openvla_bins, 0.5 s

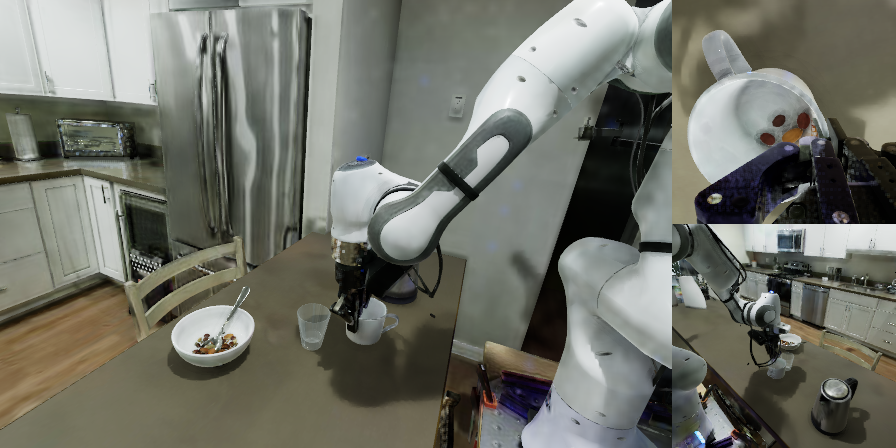R 37 214 692, 1 92 40, -61 33 -72, 6. Camera 530, 8 -94 -34

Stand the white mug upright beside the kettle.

141 115 173 128 127 128 1
